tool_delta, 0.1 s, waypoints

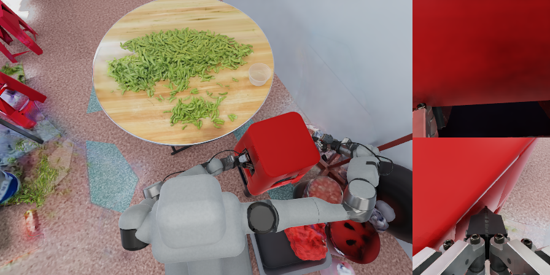R 574 1202 456, -47 69 55, 57 -24 79, 0. L 293 1339 380, 88 37 28, 30 0 -95, 70. Camera 1935, -1 93 36, 100 1 0

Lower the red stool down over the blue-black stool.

R509487508503502498500 L531502503500506501499
